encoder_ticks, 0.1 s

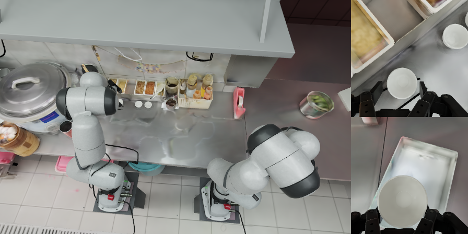R joints -39 -6 -18 -162 63 158 -118, 235 -619 97, 42 1 -91, 1 -100 0, 65. L joints -8 27 20 -127 -56 154 99, 561 409 39, 23 -20 -95, -64 -77 0, 70. Camera -151 -48 1221, 47 2 -88, 7 -100 2
1600,1982,1847,210,2764,3848,707,65,1953,2353,2274,600,1407,3798,3169,70

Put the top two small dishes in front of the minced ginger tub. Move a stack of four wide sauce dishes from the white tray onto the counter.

1600,1983,1847,210,2764,3848,707,24,1953,2352,2275,599,1408,3798,3167,66
